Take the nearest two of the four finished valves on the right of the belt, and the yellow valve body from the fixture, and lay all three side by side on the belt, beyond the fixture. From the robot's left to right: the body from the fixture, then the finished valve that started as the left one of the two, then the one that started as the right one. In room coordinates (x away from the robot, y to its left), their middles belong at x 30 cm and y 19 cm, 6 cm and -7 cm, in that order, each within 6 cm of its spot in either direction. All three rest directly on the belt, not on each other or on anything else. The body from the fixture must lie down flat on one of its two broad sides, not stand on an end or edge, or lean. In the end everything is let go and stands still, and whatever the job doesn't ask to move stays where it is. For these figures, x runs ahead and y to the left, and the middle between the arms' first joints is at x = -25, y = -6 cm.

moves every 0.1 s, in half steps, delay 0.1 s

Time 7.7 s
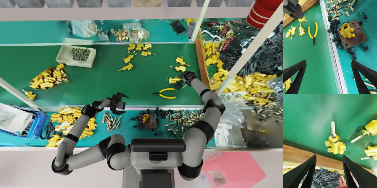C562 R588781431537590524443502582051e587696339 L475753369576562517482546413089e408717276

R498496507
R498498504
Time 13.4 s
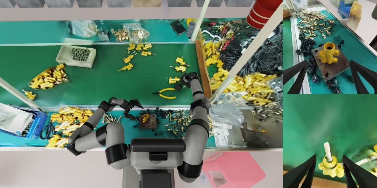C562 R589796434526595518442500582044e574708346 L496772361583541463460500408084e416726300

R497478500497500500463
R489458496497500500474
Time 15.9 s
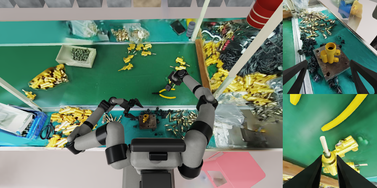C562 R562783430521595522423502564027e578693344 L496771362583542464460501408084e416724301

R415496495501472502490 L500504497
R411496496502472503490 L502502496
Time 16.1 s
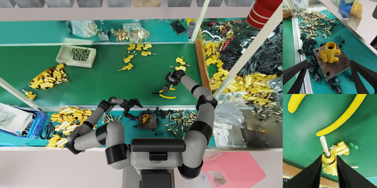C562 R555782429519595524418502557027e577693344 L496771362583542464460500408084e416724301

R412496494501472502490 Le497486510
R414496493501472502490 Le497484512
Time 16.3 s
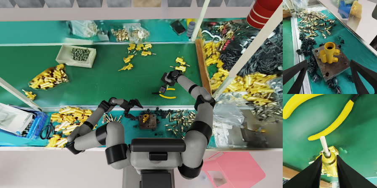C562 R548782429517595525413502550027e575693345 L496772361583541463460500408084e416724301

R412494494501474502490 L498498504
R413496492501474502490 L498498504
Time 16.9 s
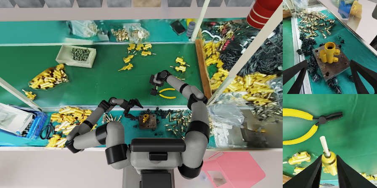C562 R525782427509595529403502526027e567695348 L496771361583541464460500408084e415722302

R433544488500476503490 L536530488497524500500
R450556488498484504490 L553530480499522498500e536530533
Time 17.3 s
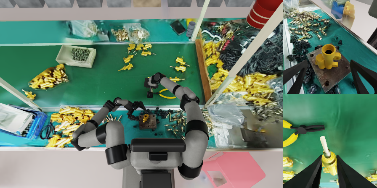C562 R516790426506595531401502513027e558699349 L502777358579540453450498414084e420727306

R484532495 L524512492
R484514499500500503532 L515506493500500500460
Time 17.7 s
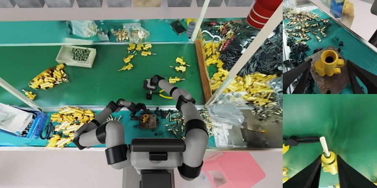C562 R514795425506595531401502513039e555702348 L506779357578541453449500414063e421728307

R493502498500498503509 L503500498500500500460
R494502499 L503502498500500500460
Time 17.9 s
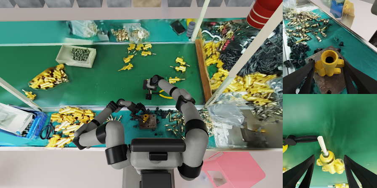C562 R514795425505595531401501513057e554702349 L506778357578541453449500414054e421728307

R496502498 L503502498500502500460
hold
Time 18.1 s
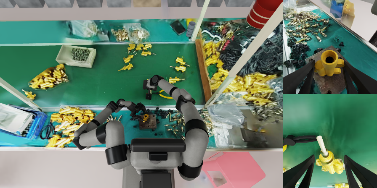C562 R514795425505595531401501513057e554702349 L506778357578541453449500414054e421728307

R495472494 L498484501
R496444488 L494470505
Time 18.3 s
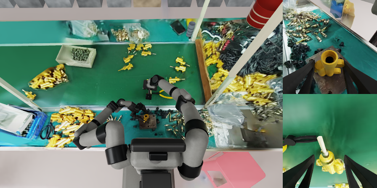C562 R513794425504595530401500512057e555701349 L506778357578541453449501414054e421728307

R503438490 L492468506
R518456501502504496500 L490478507e489472511
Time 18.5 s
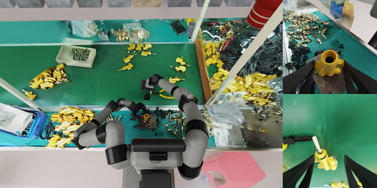C562 R510789422501596530401498510057e558699348 L506776357579540453449500414054e421727307

R519478495 L491486505e491474512
R510486490 L492488506
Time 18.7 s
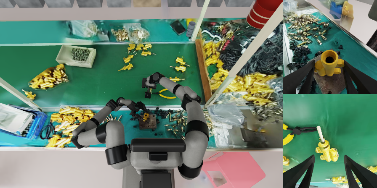C562 R511785423503595530401499511057e561696348 L506774357578540452448500415054e420725308

R507488492 L493490510
R509486498 L496490505
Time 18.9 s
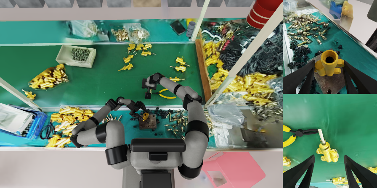C562 R511784421502596529401499511057e562696348 L505773357578541452448499415054e419723309

R508488497 L496492505
R508490494 L494492505
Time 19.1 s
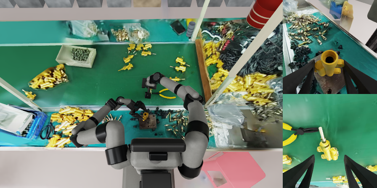C562 R511783421503595530401499511057e563695348 L505773357578541452448499415054e419723309

R508488494 L496490505e496482508
R509490495 L496490505e495480509
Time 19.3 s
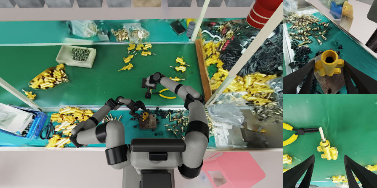C562 R511782421502595530401499511057e564694348 L505772357578541452448499415054e419722309

R509494498 L496492508
R507498500 L495496506
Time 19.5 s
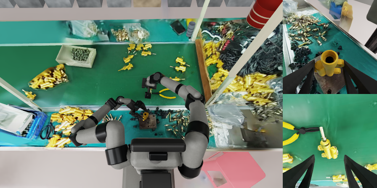C562 R511781420503595530401499511057e565694348 L505771358578541452448499415054e419721310

R507500500 L497498502
R507500500
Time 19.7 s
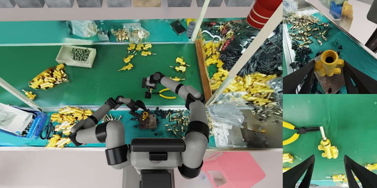C562 R511781420503595530401499511057e565694348 L505771358578541452448499415054e419720310

R504500499
hold
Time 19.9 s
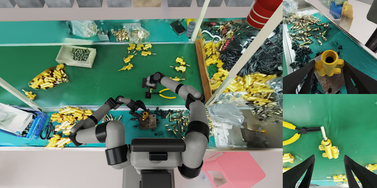C562 R512781420503595530401500512057e565694348 L505771358578541452448499415054e419720310

hold
hold
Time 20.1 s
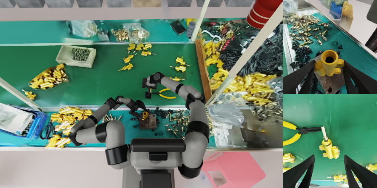C562 R512781420504595530401500512057e565694348 L505771358578541452448500415054e419720310

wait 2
R508496501496516501500 L488498514502500503490
R518492504491532502500 L475494527508502507490
R520488507490538503500 L470492533514506512490
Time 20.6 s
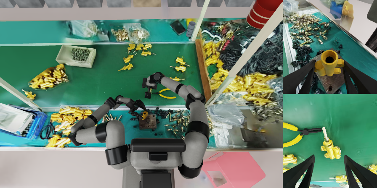C562 R513780420506596527402501519057e565694348 L503771359578542453448500414054e419720311

R519490508491540505500 L468492537519510515490
R519494505489540506500 L468494534522512516490
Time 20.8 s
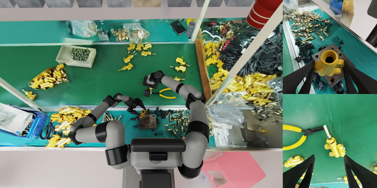C562 R515778421509597524405501532057e565693348 L500770363575547454447502415054e418718312

R521498504489540506500 L468496534521510514490
R524500504489540506500 L473496534519510515490e501472522
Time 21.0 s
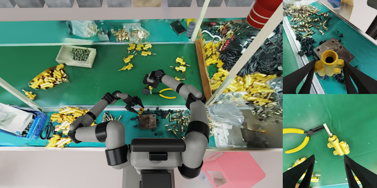C562 R516777421510598519410500544057e565693348 L497770366571554455444505418054e418716313

R526502505490540507500 L471500535519510515490e503470523
R526502505489540509500 L471498535522512516490
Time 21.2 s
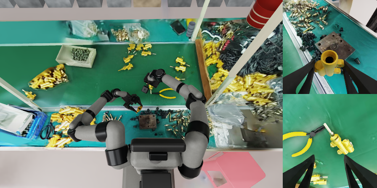C562 R518777422510598515417500556057e566694348 L494770369566561456441507420054e418714315

R526502505489540509500 L473500534519510515490
R524502504492540509500 L474504532519510515490
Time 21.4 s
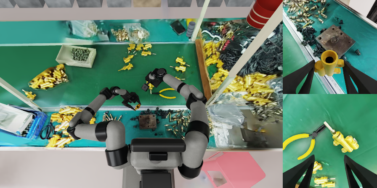C562 R520776422509599510425500567057e566694348 L491770372562567459438510422054e419712317

R524504504492542509500 L471504535519510515490
R524504504493540510500 L472502536519510515490e505476519
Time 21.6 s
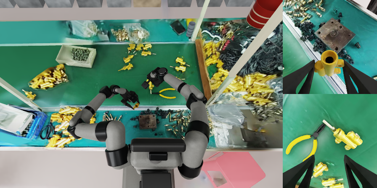C562 R523776423508600506436500577057e567695348 L488771375557573461435511425054e419711318

R518502504493540510500 L471502535519510515490e505472519
R522504503493540510500 L472502536522510516490
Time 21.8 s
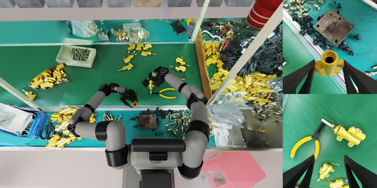C562 R525776423505600503447500585057e567695348 L485772378551578464431512428054e420709320

R520504503494540512500 L475502537522510516490
R521504504495540514505 L476506534521510514490
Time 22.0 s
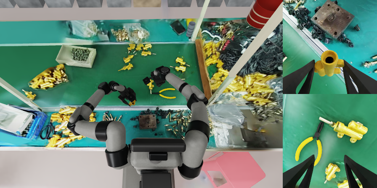C562 R527776424502600500460500591057e568696348 L482773381545583468428513432054e420707321

R519502505497538512505 L474502538521508514490
R518502507498538514500 L473500541521508514490e505480514
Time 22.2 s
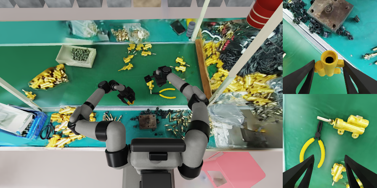C562 R529776424498600498473501596060e569696347 L479774384540587472425513435054e420707322

R515502509500540513500 L473500541521508514490e507478515
R519504511500540513500 L474500538521510514490
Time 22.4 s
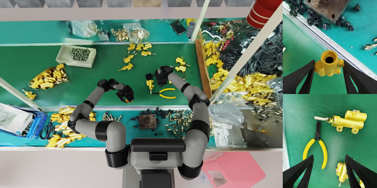C562 R530776424494600498486501599062e571697347 L476774388535591477423514438054e421705323

R517504509503538513500 L476504534519510515490
R519504508503540513500 L476506534519508515490
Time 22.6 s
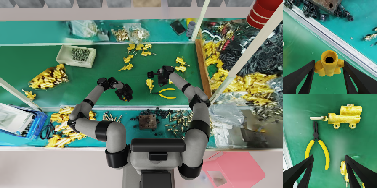C562 R532776425490599499499501600062e572698347 L473774391529594482420514442054e421704324

R522504509503540513500 L474500538521508514490
R523504510504540512500 L473498541523508513490
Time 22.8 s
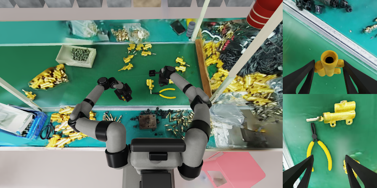C562 R534776425485599501513501599062e573699346 L470776393523596487417513445054e421704324

R522506509506540511500 L473500541521508514490
R520506507506540511500 L474502538521510514490
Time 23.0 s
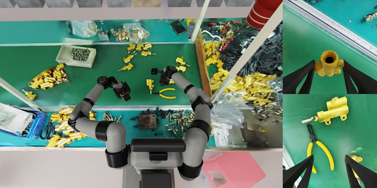C562 R536775426482598504527501596062e575700345 L467776397518598493415512449054e421704324

R522506509506540511500 L474502538521510514490
R525506509506540511500 L474500538521508514490
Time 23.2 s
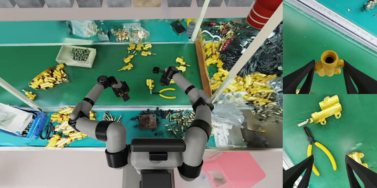C562 R537775427479597509540501592062e577702345 L464776400513599500413511453054e422704324

R523508507506540511500 L475502537521508514490
R522510506507540510500 L475504537521508514490
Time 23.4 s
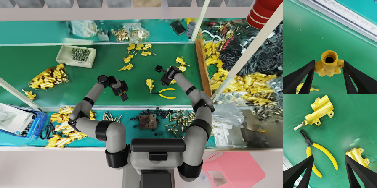C562 R539775428477596514552501585062e578705344 L461777403508600506411510456054e422704325

R525512506507540510500 L477506535520510513490
R524512504507538510500 L479514531518510514490
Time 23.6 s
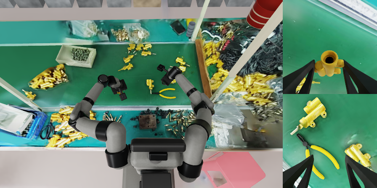C562 R541775428476595519563500577062e580709342 L458777407503599514409508460054e422704325

R525514503508540507500 L480518530518508514490
R522514503508540507500 L481524527520508513490
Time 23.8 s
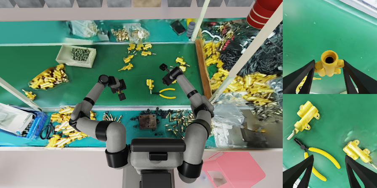C562 R544775429476594525573500568062e580714340 L456778410498598520407505464054e422705325

R518516504508540507500 L484528528520508513490
R510514503509538508500 L487534520520508513490
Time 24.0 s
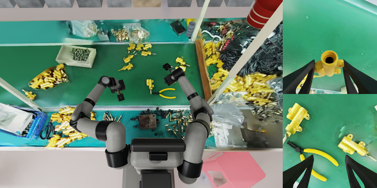C562 R547776430479592532582499557062e580720338 L453781412494596526405503468054e422707324

R510514503510538507500 L492538519519506511490
R513516500509540505500 L496538511510502507490
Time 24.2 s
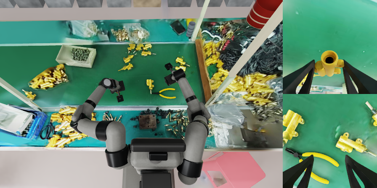C562 R549776431481591538589499545062e577726336 L452784414491594532404501471054e422709324

R513518500509540505500 L496540508505500504490
R515516503511540504500 L500534507
